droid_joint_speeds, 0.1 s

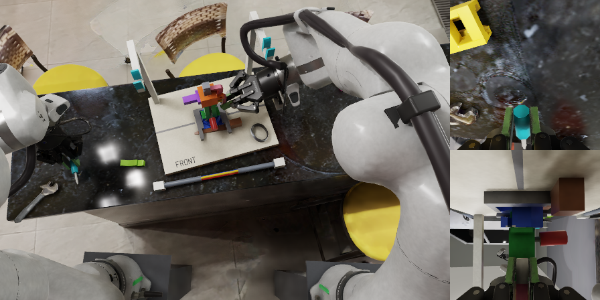R joints 20 34 -8 -113 76 104 37, 494 30 105, -27 88 -40, -96 -29 1, 12. L joints -17 7 41 -150 -3 139 8, 319 465 48, -27 -8 -96, 37 -93 -3, 16. Camera 75 5 917, 32 2 -95, 4 -100 -1

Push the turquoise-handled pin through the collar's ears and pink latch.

[0.00, 0.00, 0.00, 0.00, 0.00, 0.00, 0.00, 1.00, -0.05, -0.48, -0.20, -0.21, 0.62, -0.24, -0.04, 1.00]
